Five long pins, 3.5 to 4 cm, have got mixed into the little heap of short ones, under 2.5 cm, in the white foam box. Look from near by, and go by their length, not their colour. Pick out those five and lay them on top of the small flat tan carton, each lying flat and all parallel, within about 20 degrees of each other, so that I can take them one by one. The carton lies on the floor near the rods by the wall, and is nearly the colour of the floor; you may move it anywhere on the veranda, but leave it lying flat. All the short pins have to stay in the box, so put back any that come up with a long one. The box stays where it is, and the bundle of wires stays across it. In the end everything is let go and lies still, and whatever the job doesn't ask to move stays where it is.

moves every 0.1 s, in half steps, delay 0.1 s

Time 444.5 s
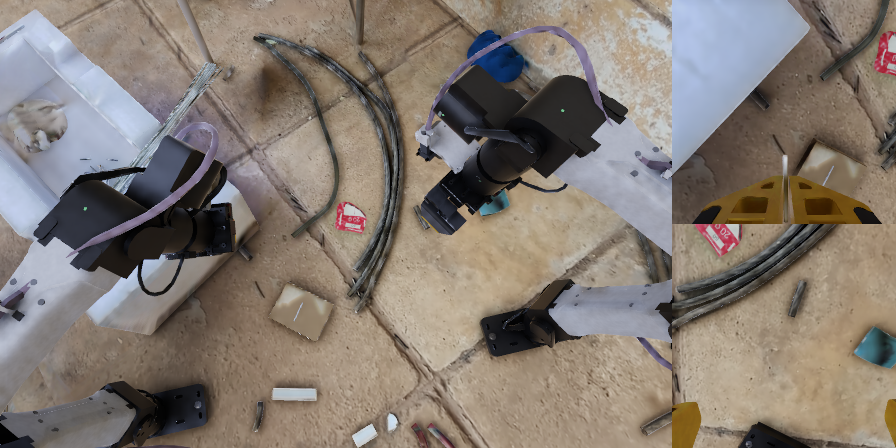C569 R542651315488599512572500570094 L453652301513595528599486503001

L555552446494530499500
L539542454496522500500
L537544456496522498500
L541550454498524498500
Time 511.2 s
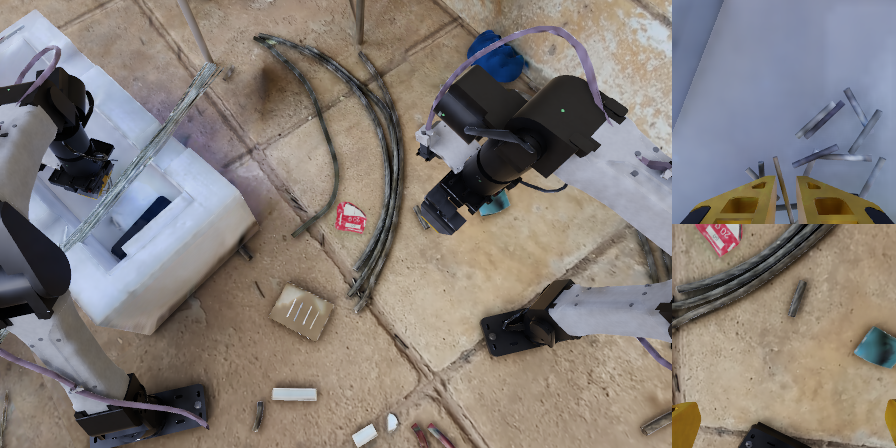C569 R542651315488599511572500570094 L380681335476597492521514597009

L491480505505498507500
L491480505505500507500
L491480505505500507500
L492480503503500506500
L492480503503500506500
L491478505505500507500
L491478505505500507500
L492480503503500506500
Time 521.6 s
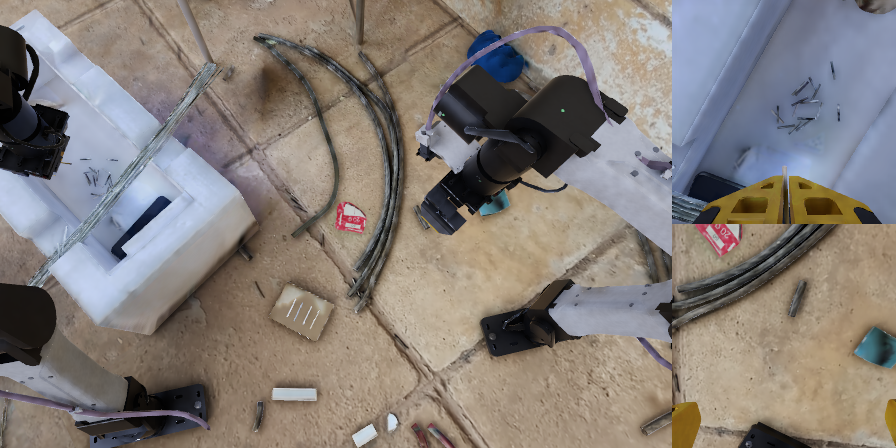C569 R542651315488599511572501570094 L383646331469594513520493598001

L500504500
L500504502
L500504502
L500504502
L500504500
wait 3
L526498487498508500500
L552492472496516502500
L549486473498514500500
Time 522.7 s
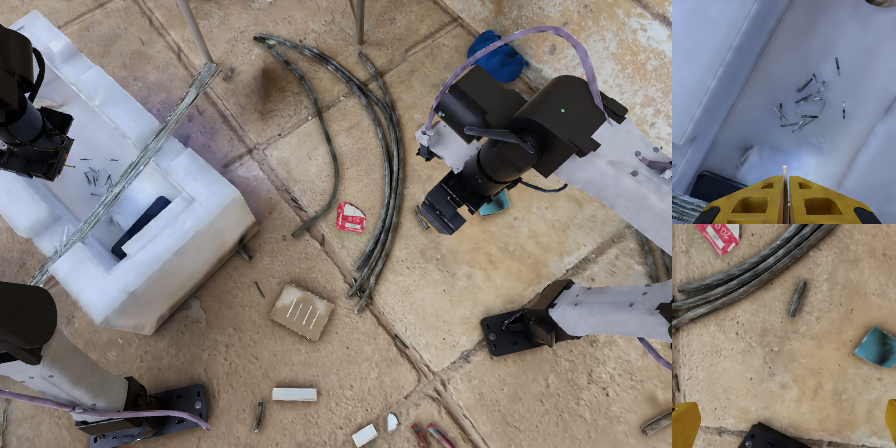C569 R542651315488599511572501570094 L387649330470595509523498597001

L552464466504520500500
L556458454504524500500
L551462456502524500500
L559466457502530500500
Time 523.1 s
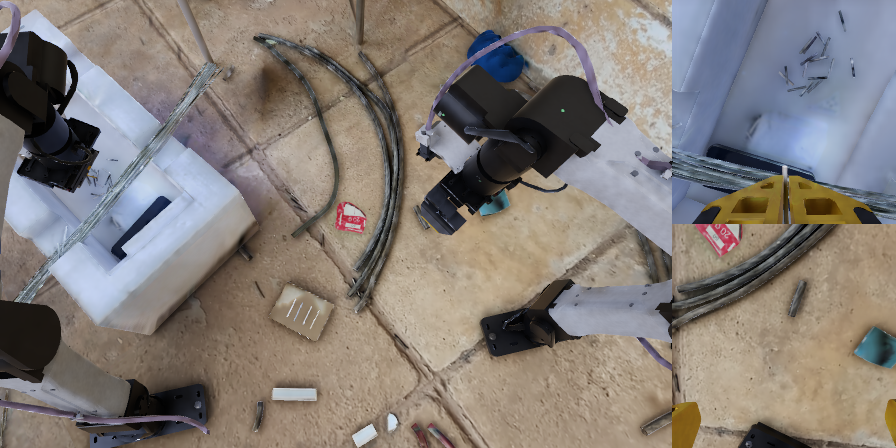C569 R542651315488599511572501570094 L396647325471595512533498594001

L564474453500536502500
L560476455498534500500
L564476455500536500500
L564478451500538500500
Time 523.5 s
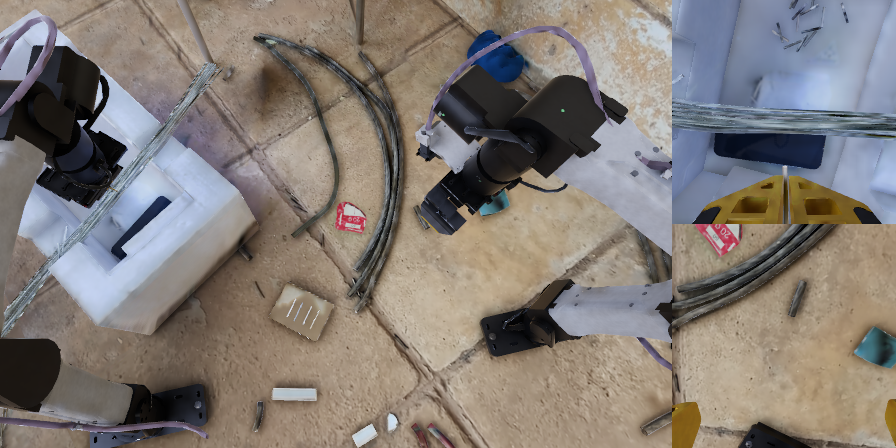C569 R542651315488599511572501570094 L406645319472595515548501587001

L564482451498536500500
L566482451500538498500
L566488449500538498500
L564488451500536498500
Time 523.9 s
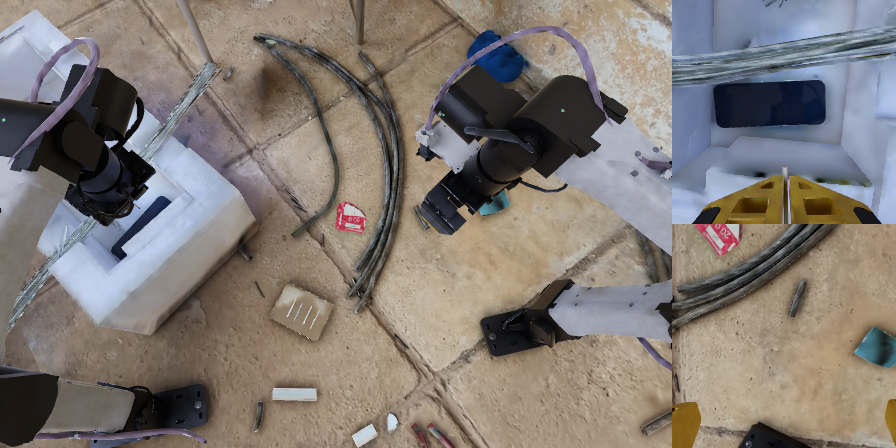C569 R542651315488599511572501570094 L418645312474595517565504576001

L566490453500536498500
L568496453500536498500
L564500455500534498500
L561502457500536496500
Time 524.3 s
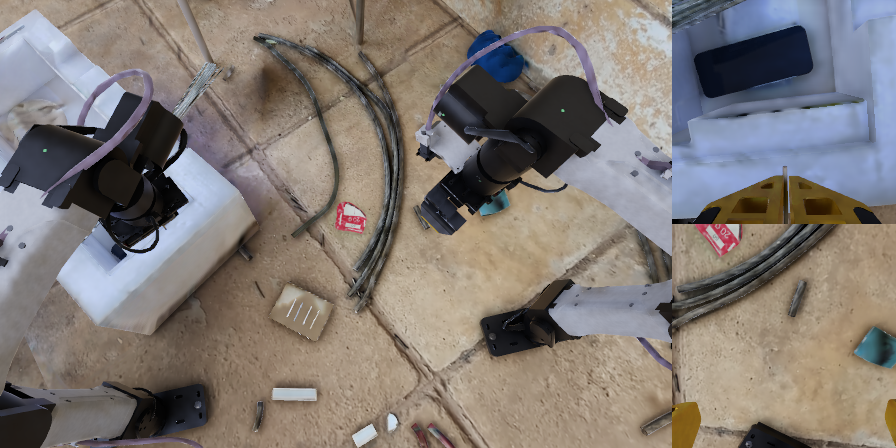C569 R542651315488599511572501570094 L430647305477595520579506562001

L563506457500538496500
L559506460500534496500
L559514460500536496500
L561522463501538494500
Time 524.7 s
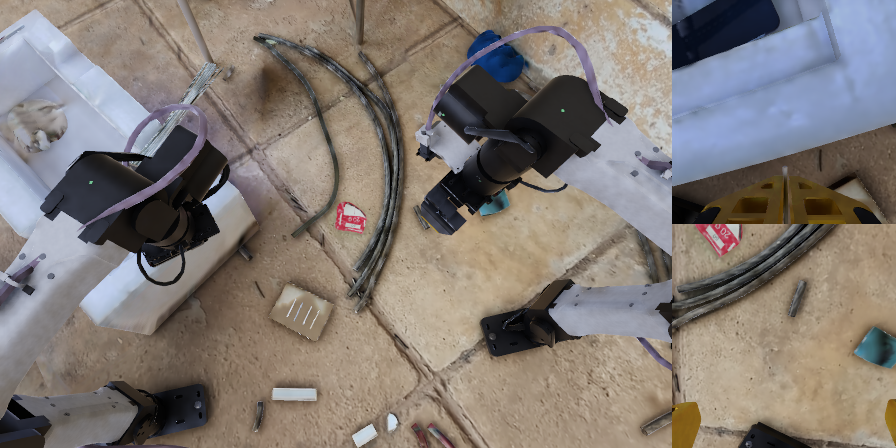C569 R542651315488599511572501570094 L440650300481595523589507546001

L552520464500534496500
L552526464498536496500
L554532464498538496500
L546528467498536496500
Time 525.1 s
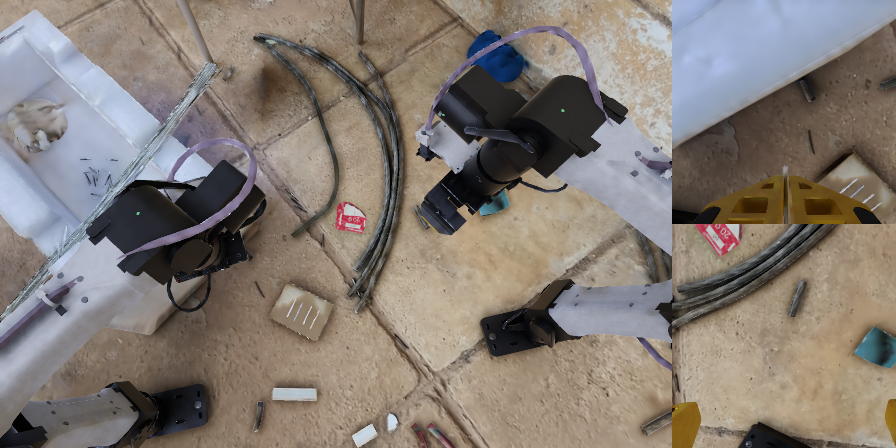C569 R542651315488599511572501570094 L450657295485595526596508528001

L544534467498538496500
L548540469498540496500
L540534470496536498500
L540540470496538500500
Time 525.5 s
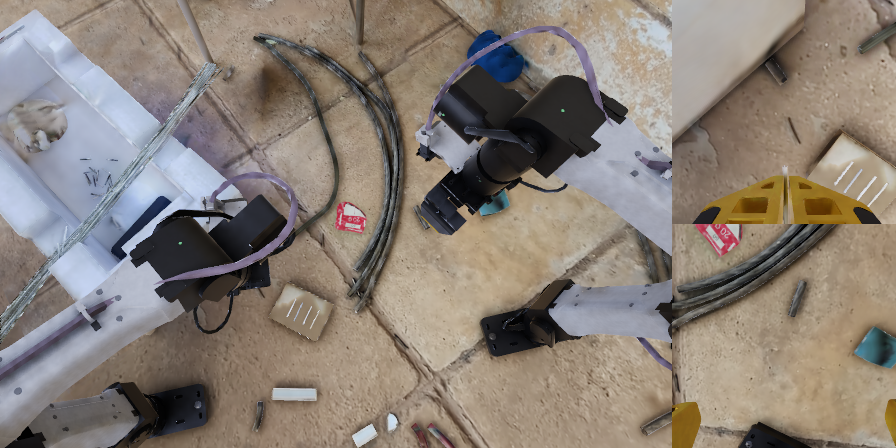C569 R542651315488599511572501570094 L458665291490595528599508510001

L543550473498542500500
L535546474496538502500
L531552475495540506500
L535560478496544504500
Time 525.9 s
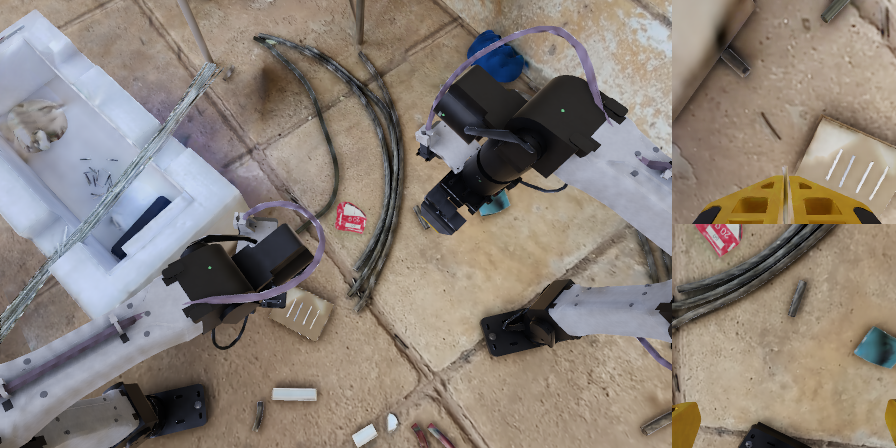C569 R542651315488599511572501570094 L464673288495595531599508492001

L527550479495538506500
L521552478495538507500
L524550485498538504500
L518544484496532504500
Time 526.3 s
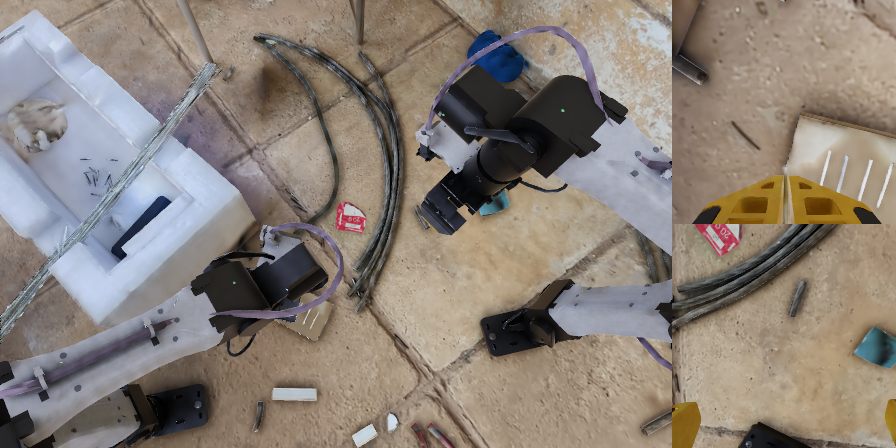C569 R542651315488599511572501570094 L469682286499595532596510474001

L510540485495528506500
L512534487496524504500
L511532489496522504500
L509528489496518502500
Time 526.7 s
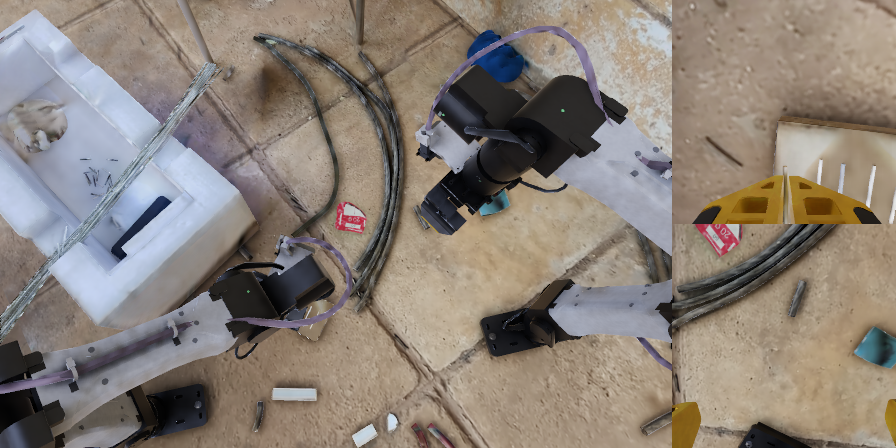C569 R542651315488599511572501570094 L470689285499595531592513463001

L505522489496514502500
L501520488494510503500
L499518490493506505500
L499518492494506503500
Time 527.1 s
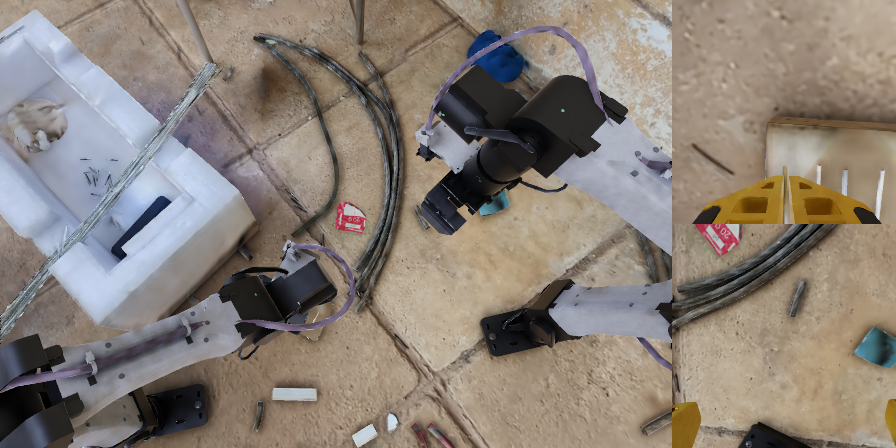C569 R542651315488599511572501570094 L470693284497595530590515460001

L501516492494504503500
L501512492494504501500
L503508494494504501500
L505502494496504498500
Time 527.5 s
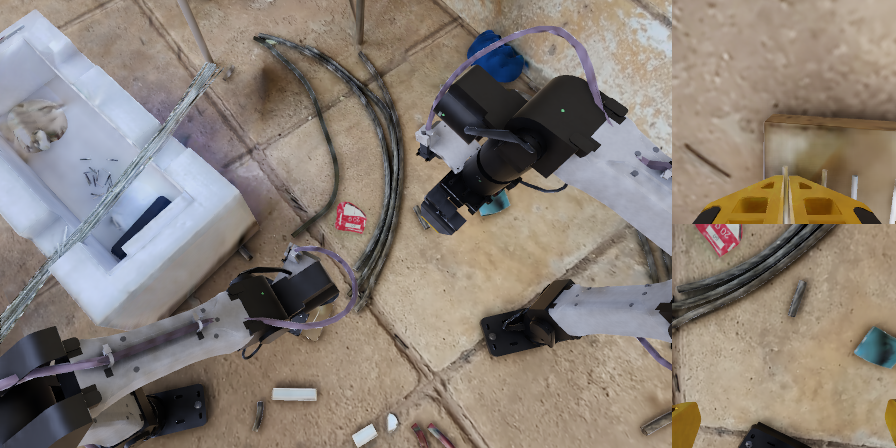C569 R542651315488599511572501570094 L470695284495596529590517459001

L505500494
L505498494496504498500
L505498494496504498500
L505498494496504498500
L504498496
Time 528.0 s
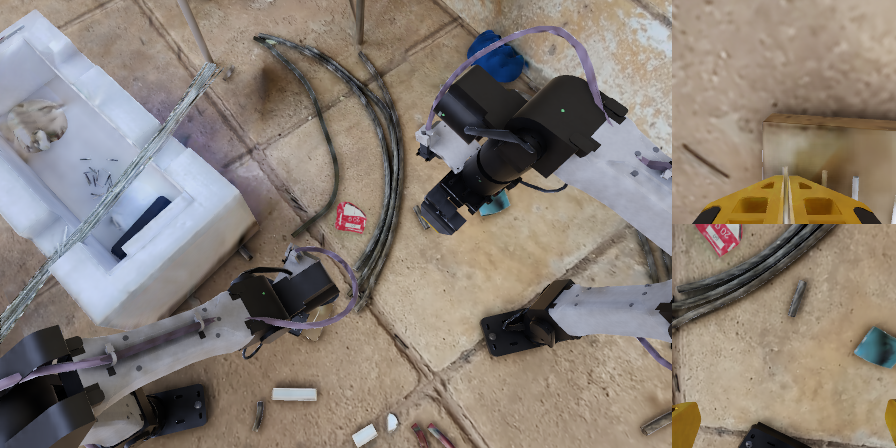C569 R542651315488599511572501570094 L470695284495596528589517459001

L504498496
L504496498
L504496498
L502496498
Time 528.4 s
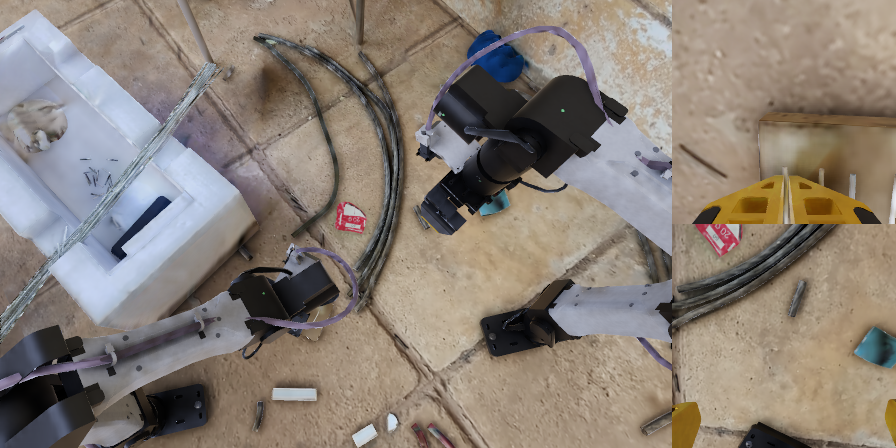C569 R542651315488599511572501570094 L470695283496596527589516457001

L502496500
L502496500
L502496500
L502496500
L502496500
L502496500
L502496502
L502496502
L502496502
L502496502
L502498502
L502498504
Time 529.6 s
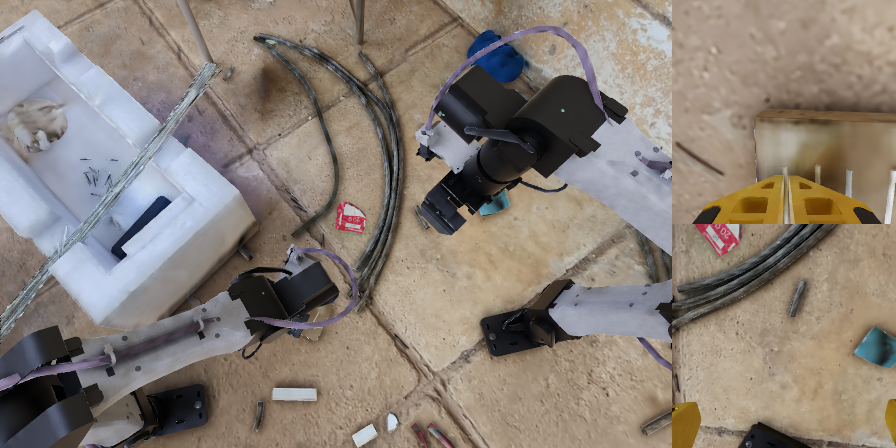C569 R542651315488599511572501570094 L470695283496596526589515457001

L502498504
L502498504
L502498502502500498514
L502498502502500498509
hold
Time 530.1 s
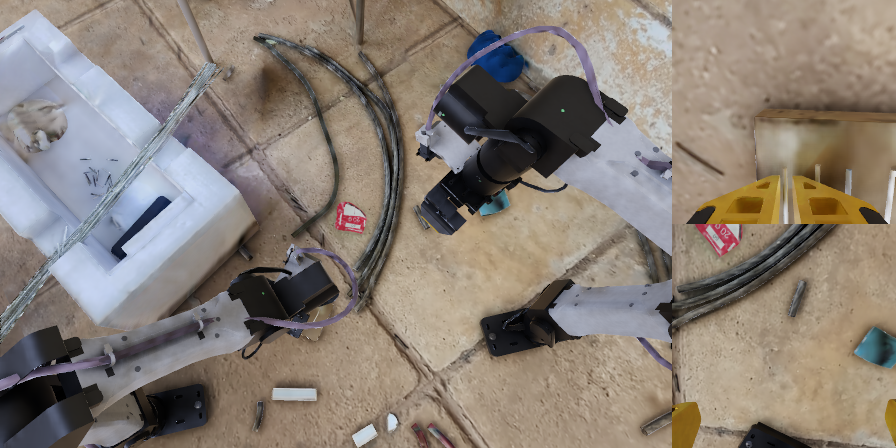C569 R542651315488599511572501570094 L470695283496596527589515457011

hold
hold
hold
hold
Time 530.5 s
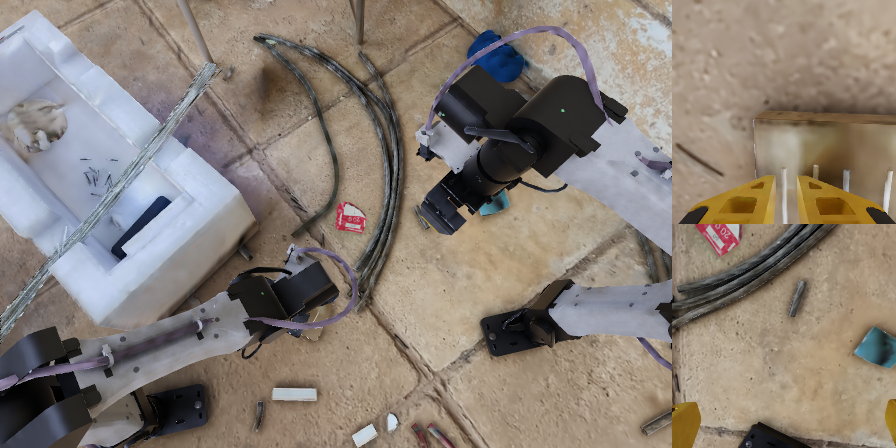C569 R542651315488599511572501570094 L470695283497596527589515457009

L502484504504500496500
L506468505507500491500
L511442509512500481500
L513428510515500478500
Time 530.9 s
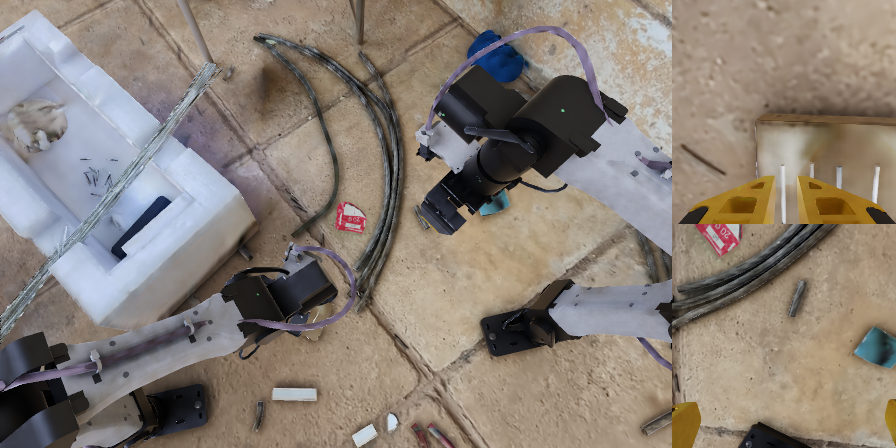C569 R542651315488599511572501570094 L472690284502595530590511458009

L511414507517500474540
L509408507519500472540
L504414504517500474540
L500424502515500476540
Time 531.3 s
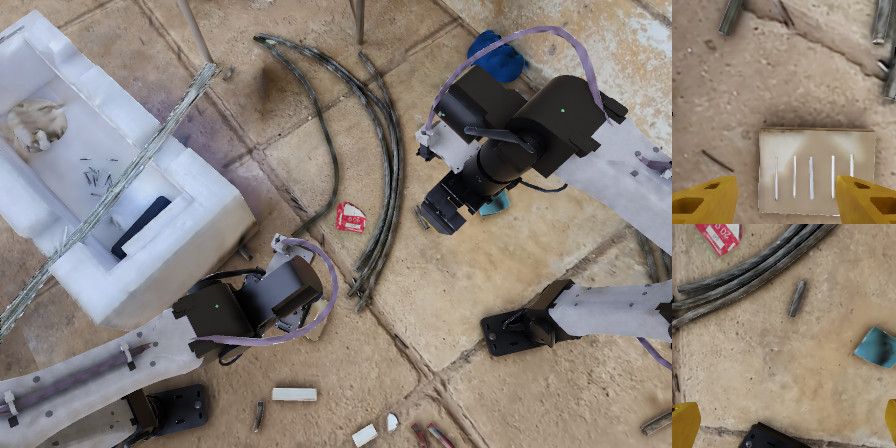C569 R542651315488599511572501570094 L474674285519589541591499458061

L498458500510500487534
L498486500502500496514
L498506500
L498510500
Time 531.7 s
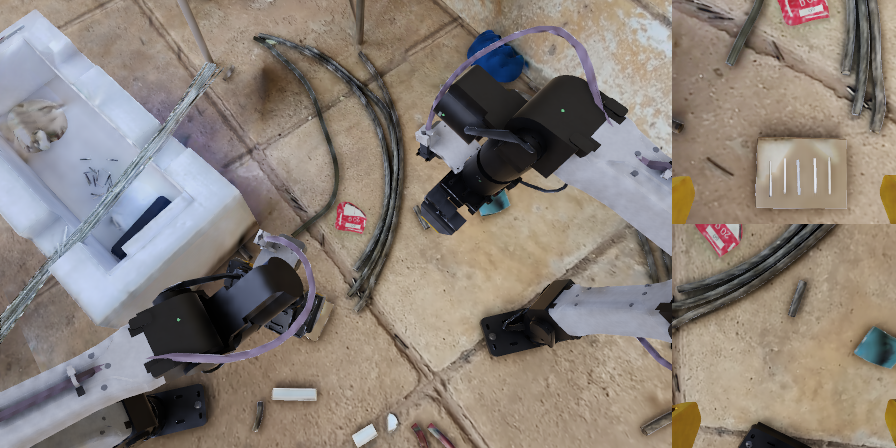C569 R542651315488599511572501570094 L474668286526586545591495458093

L498510500
L498510500
L498510500
L498510500
L500508498
L500504498
hold
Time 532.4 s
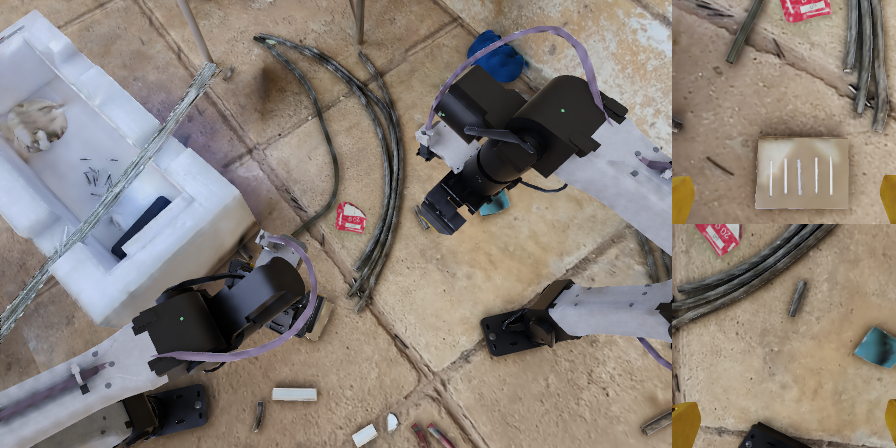C569 R542651315488599511572501570094 L474669286525586544591496458093

hold
hold
hold
hold
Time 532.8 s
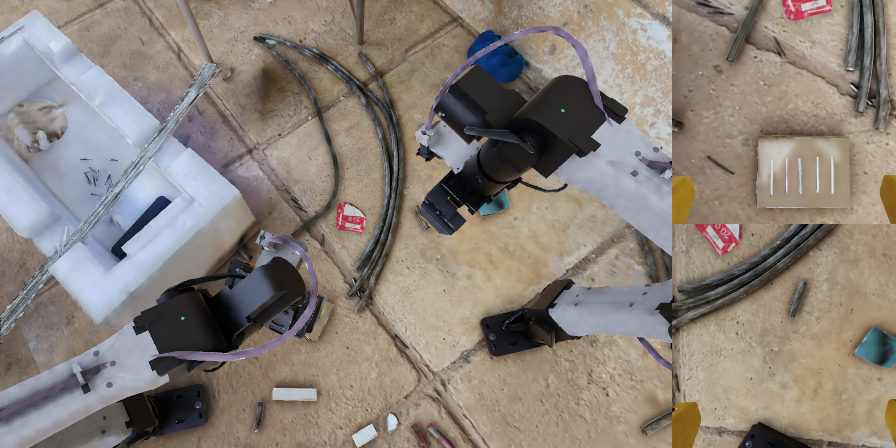C569 R542651315488599511572501570094 L474669285524586544591496458093

hold
hold
hold
hold
